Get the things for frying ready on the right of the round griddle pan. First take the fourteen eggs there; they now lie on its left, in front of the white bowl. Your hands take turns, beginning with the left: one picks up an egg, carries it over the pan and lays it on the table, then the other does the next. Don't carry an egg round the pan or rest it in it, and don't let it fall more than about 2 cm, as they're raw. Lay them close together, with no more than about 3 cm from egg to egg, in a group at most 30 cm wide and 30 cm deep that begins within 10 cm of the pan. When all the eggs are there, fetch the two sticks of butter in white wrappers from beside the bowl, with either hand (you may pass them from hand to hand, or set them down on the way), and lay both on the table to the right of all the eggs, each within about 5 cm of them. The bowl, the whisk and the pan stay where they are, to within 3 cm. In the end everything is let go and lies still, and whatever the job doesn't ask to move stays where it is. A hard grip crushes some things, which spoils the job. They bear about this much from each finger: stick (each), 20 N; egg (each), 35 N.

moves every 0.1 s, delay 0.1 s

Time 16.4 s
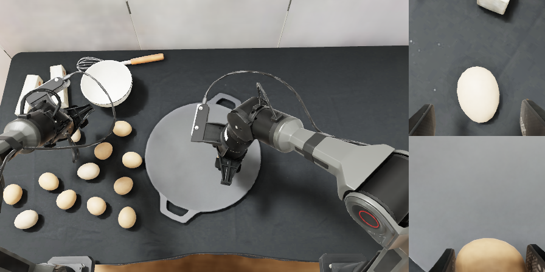C568 R512695318484599503522500597046 L411700339474590534580500560059

R582500535503530502500
R582501535504530502500
R579508533502529501500
R576514532501528500500
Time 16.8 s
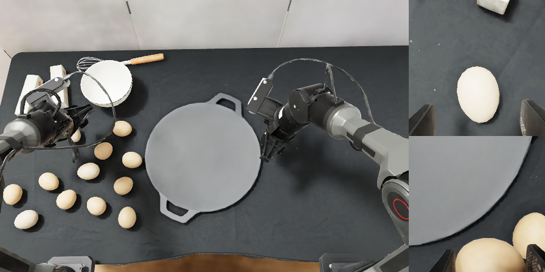C568 R539696330485598512554498584046 L411700339474590534580500560059

R560523524499520500500
R545532517498513500500
R525533508498507500500
R512532501498503500500
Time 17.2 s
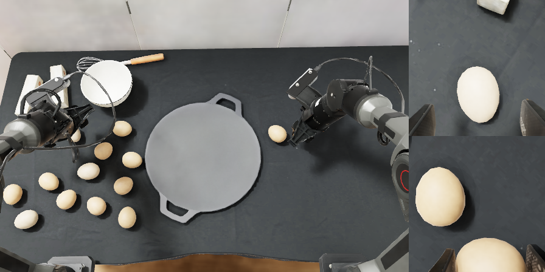C568 R558704338488598514572499570046 L411700339474590534580500560059

R503524499
R500517499500500500500
R500509499
R501505498
